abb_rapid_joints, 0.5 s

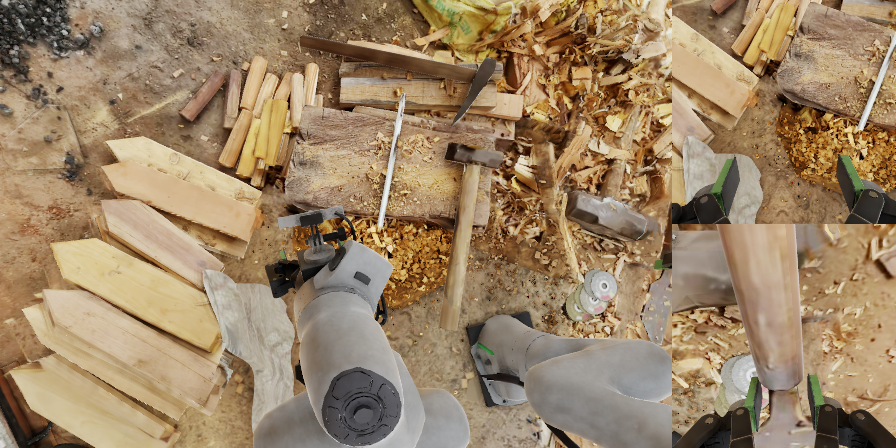R joints -1 -27 -76 -150 -41 134 -10, 106 -588 133, -3 1 -100, -55 -83 1, 44. L joints 5 -62 6 -161 1 125 10, 343 251 378, 44 0 -90, 1 -100 1, 88. Camera 328 275 1031, 7 -11 -99, -23 -97 9
T_ROB_R: MoveAbsJ [-1.1,-27.0,-76.4,-149.8,-41.2,133.6,-9.8], vmax, fine, tool0;
T_ROB_R: g_MoveTo 44.1;
T_ROB_L: MoveAbsJ [5.5,-61.8,6.4,-161.2,1.5,124.6,9.6], vmax, fine, tool0;
T_ROB_L: g_MoveTo 87.6;

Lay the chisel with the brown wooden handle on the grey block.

T_ROB_R: MoveAbsJ [-5.5,-31.9,-62.5,-153.2,-39.1,129.8,-2.0], vmax, fine, tool0;
T_ROB_R: g_MoveTo 3.6;
